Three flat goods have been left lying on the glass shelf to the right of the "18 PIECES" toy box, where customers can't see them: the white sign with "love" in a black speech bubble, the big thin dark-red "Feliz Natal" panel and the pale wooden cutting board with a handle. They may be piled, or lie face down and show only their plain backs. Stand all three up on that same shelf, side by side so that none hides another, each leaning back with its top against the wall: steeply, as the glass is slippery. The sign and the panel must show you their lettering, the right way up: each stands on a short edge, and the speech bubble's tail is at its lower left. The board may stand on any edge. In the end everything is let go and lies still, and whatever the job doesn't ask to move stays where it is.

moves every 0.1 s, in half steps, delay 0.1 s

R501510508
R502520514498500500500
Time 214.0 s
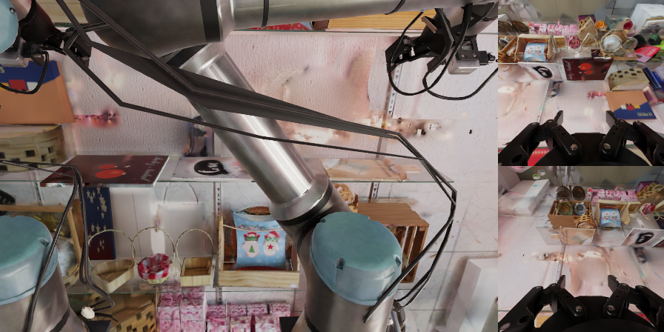C522 R590515432497555583400502495088 L404515425496555583400499496087

R503528521
R502534527496498501500
R502538529
R501540531496498501500
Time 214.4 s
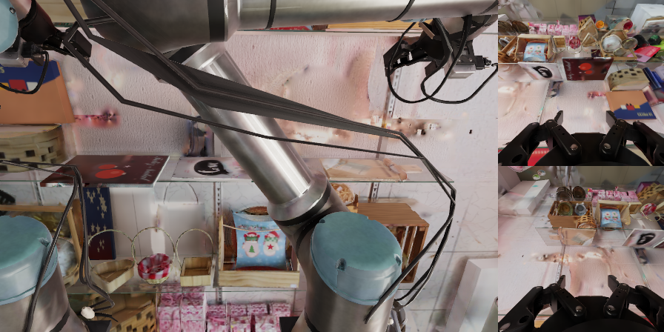C522 R590518434497556583400502495088 L404515425496555583400499496087

R503540531
R502534527496498501500
R502534527496498501494
R502534527494498501494
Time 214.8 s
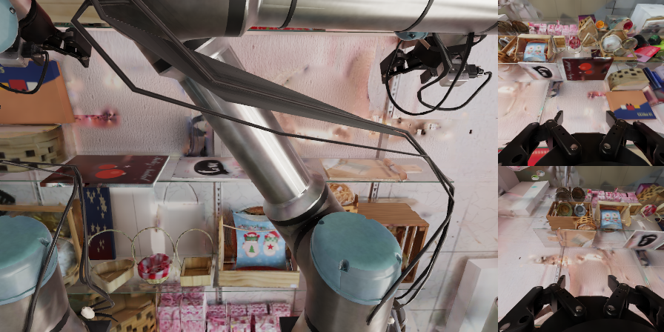C522 R590523437496557582400502494088 L404515425496555583400499496087

R504536529494498501494
R504538529
R503540531
R503540531496500499500
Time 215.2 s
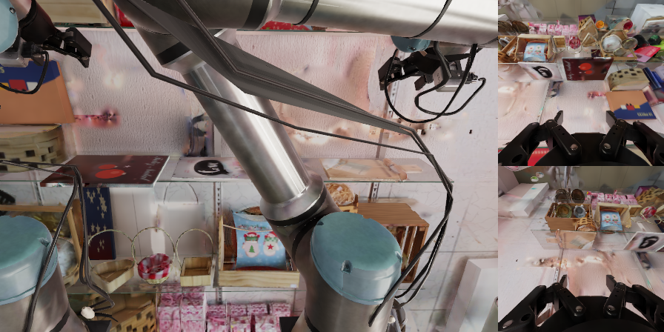C522 R590527441495559581400501493082 L404515425496555583400499496087

R503540531496500501500
R502534527
R502534527496500501500
R502534529496498501500
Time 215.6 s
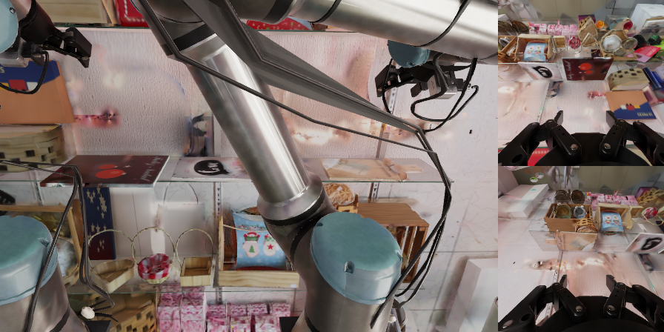C522 R591531444495560580400501493082 L404515425496555583400499496087

R501536531494498499500
R503536533
R503538533494500499500
R503538533
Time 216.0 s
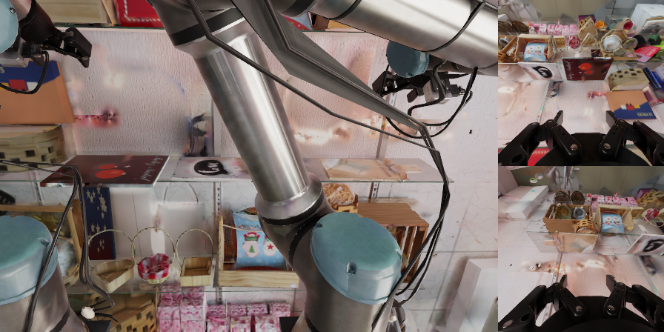C522 R591535448495562578400501493082 L404515425496555583400499496087

R503538535494500501500
R502532529
R501530531494500501495
R501530531494500499495
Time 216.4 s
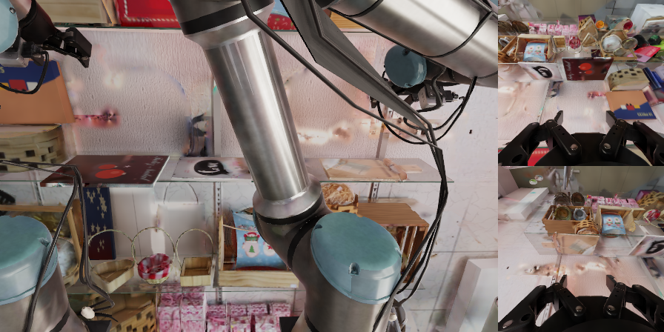C522 R591540452495564577400501493082 L404515425496555583400499496087

R503530535494500499495
R502530537
R504530537494500499500
R504532537494500499500
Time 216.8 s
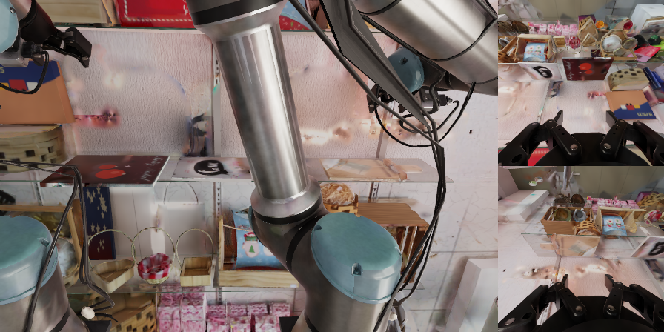C522 R591544455495566575400501493077 L404515425496555583400499496087

R504532537494500499500
R503526533
R503526533494500499500
R503526535494500499500
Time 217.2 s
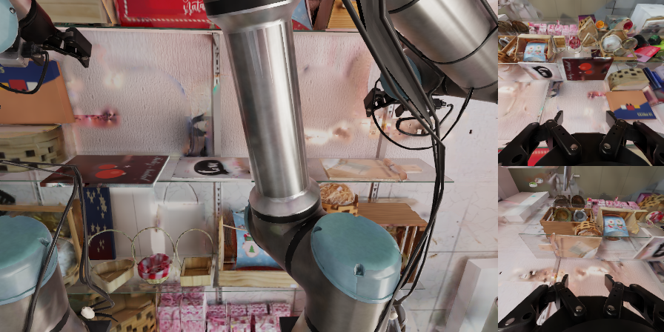C522 R592547460495567574400501493077 L404515425496555583400499496087

R502526537492500499500
R502528539492502499500
R502528541492502499500
R504528541492502499500
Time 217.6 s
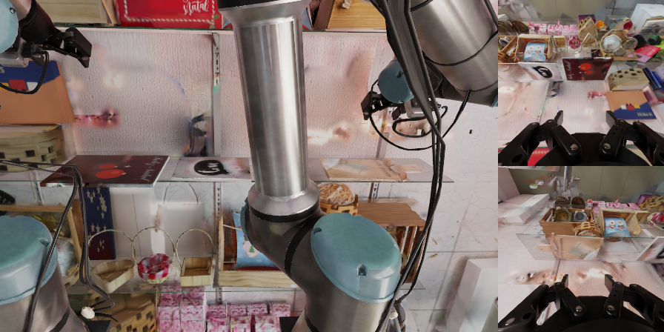C522 R592551464495570572400501493077 L404515425496555583400499496087

R504528541494502499500
R503524535
R503524535494500499495
R502524537494500499495
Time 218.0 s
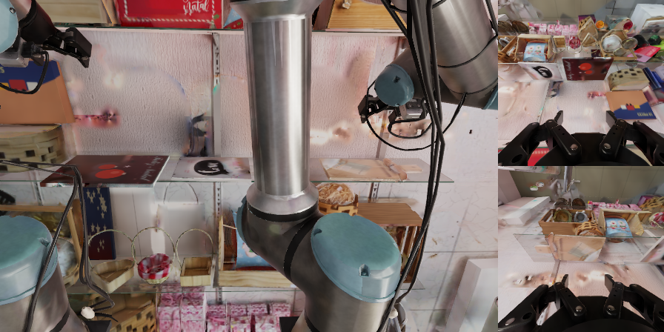C522 R592554468496572570400501494077 L404515425496555583400499496087

R504526539492500499495
R504526539492502499490
R504528541492502499500
R504528541492502499500
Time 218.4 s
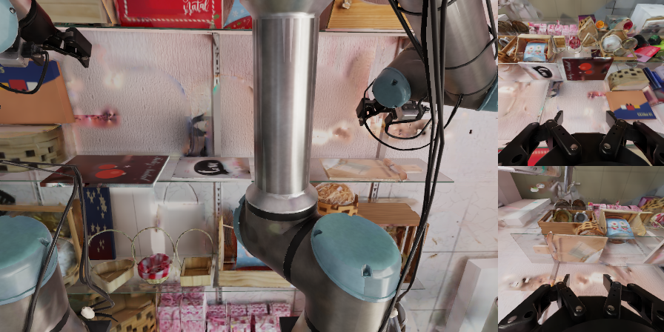C522 R593557473497574567400501494072 L404515425496555583400499496087

R504528541492502499500
R505524535494500499504
R505524535494500499500
R505526535494500501500
